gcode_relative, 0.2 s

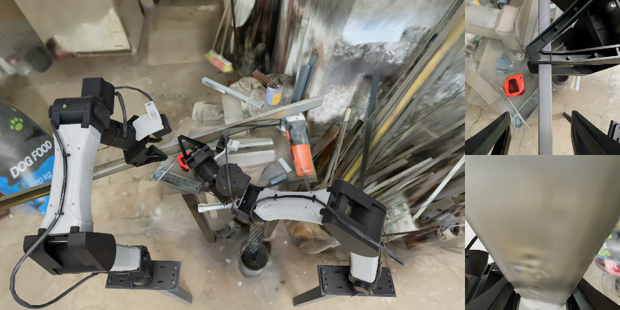R 284 181 277, 73 67 14, 16 3 -99, 41. L 262 240 287, 25 -54 -80, -92 -38 -3, 56. Camera -120 39 892, 52 2 -86, 3 -100 -1

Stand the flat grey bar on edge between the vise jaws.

T1 G91 G1 X0.1 Y0.2 Z0.0 A0.0 B0.0 C0.0 S0.0
T2 G91 G1 X-0.4 Y-0.4 Z-0.2 A0.2 B0.1 C0.1 S13.5
